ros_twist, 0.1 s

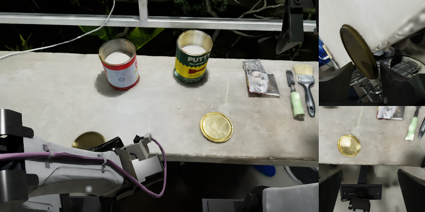R 284 -274 312, 47 0 -88, 2 -100 1, 87. L 152 190 10, 64 43 -64, -54 -33 -77, 44. Camera -9 -7 586, 50 2 -87, 2 -100 -1

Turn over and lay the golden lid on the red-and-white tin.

right_twist: {linear: {x: 0.000, y: 0.000, z: 0.000}, angular: {x: 0.00, y: 0.00, z: 0.00}}
right_gripper: {position: 0.087}
left_twist: {linear: {x: 0.000, y: 0.000, z: 0.000}, angular: {x: 0.00, y: 0.00, z: 0.00}}
left_gripper: {position: 0.039}
